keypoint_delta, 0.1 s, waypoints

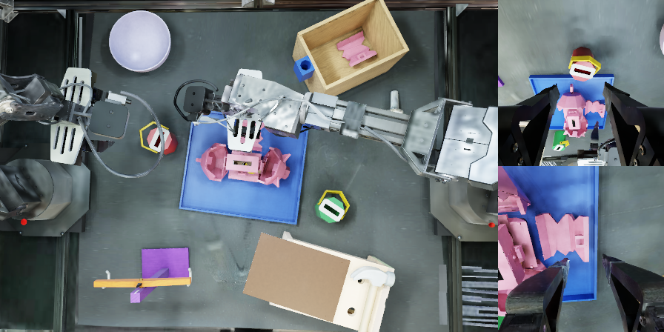R -19 782 148, 1 100 1, 15 -1 99, 33. L -271 671 115, 26 96 -4, 15 0 99, 46. Camera 853, -3 100 7, 100 3 0

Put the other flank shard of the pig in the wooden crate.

R498504496498499496499500505 L500500500499500495500500504
